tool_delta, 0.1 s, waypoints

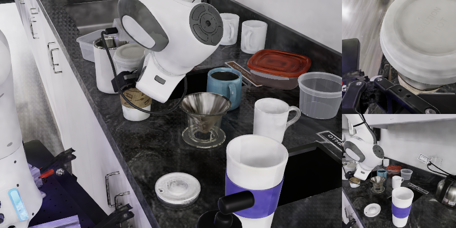R -79 432 885, -40 64 65, 86 2 51, 89. Camera 512, 0 50 87, 100 0 0

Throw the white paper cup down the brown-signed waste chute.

R496502516502500496499
